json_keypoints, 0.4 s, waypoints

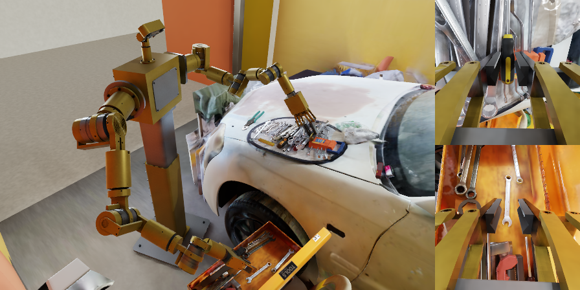R 611 -429 -273, 42 42 -80, 82 -56 13, 26. L 759 187 76, 60 -6 -80, 78 -21 60, 22. Camera 695 -1069 787, -28 78 -56, 94 34 0
{"right": {"points": [560.5, -479.8, -176.1, 591.7, -416.0, -275.5, 629.3, -441.9, -269.7]}, "left": {"points": [687.4, 194.1, 171.5, 775.5, 182.8, 88.1, 742.9, 191.5, 63.1]}}

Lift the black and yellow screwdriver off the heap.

{"right": {"points": [560.5, -479.6, -176.1, 591.0, -415.3, -275.7, 630.0, -442.2, -269.6]}, "left": {"points": [687.7, 193.8, 171.8, 773.5, 182.3, 86.7, 745.7, 189.6, 65.3]}}
